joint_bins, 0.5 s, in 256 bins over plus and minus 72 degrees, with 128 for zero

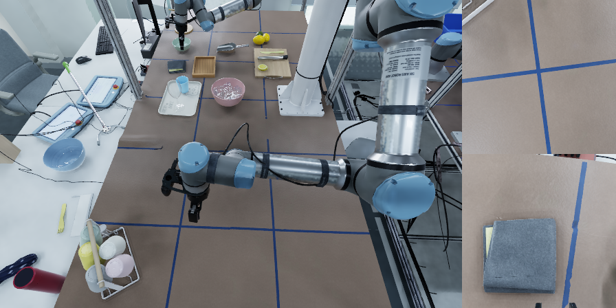R joints 62 -48 62 -70 123 35, 756 -376 120, 14 2 -99, 13 -99 0, 31. L joints -89 -89 -96 -94 -136 1, 501 796 229, 5 0 -100, -13 -99 -1, 88. Camera 381 1118 1009, 2 -57 -82, -100 -3 0

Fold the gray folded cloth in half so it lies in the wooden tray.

125 140 94 151 126 131 89 128 128 128 128 128 128 255
